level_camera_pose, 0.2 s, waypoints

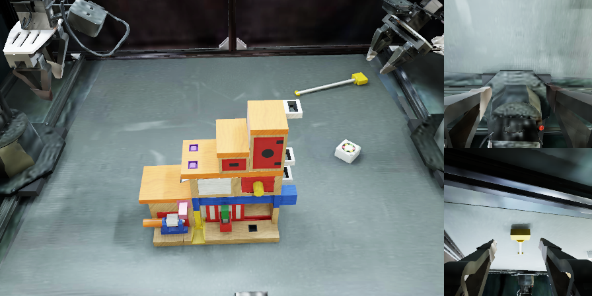R 378 540 856, -64 75 -17, 26 1 -97, 55. L -305 377 559, 0 100 0, 0 0 -100, 59. Camera 586, -2 70 72, 100 3 0
R595635464436575483526501403055 L424594390500600500500500400059

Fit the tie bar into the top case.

R594636463435574482527499404054
